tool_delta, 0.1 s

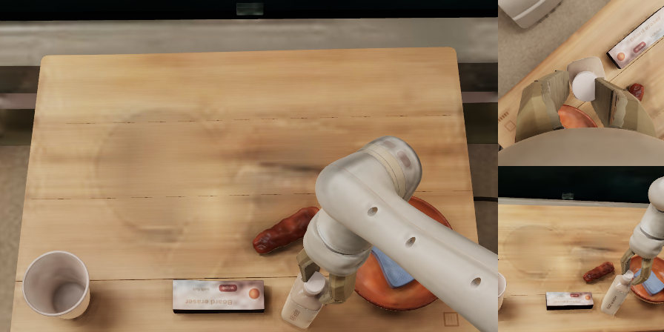R 103 1127 297, -15 97 -19, -77 0 63, 71. Camera 1326, 0 92 39, 100 0 0

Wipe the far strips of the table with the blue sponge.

R500500500500500500505
